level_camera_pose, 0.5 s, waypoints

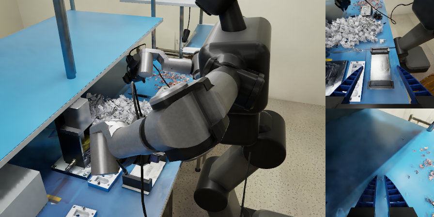R -176 727 1405, -36 67 65, 87 0 48, 19. L -70 643 732, 27 67 69, 93 0 -37, 102. Camera 755, 0 54 84, 100 0 0
R456682601464567565587500548019 L483661433527567569593500463102

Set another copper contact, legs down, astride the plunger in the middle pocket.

R456686601463567564587500550020
